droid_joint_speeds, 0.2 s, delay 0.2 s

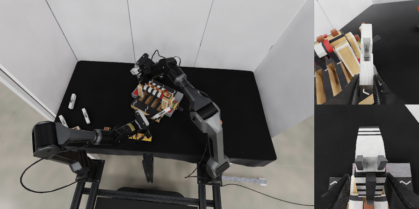R joints 33 121 -120 19 59 -32, 422 56 199, 30 55 -77, 88 -48 0, 42. L joints -66 81 -27 -30 -32 41, 212 -8 142, 61 -70 -36, -79 -54 -30, 16. Camera -158 -24 922, 50 0 -87, 3 -100 2

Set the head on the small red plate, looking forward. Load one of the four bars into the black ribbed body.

[0.04, -0.45, 0.33, -0.14, 0.17, -0.33, 0.57, 0.04, 0.02, -0.02, 0.08, 0.04, -0.03, 1.00]
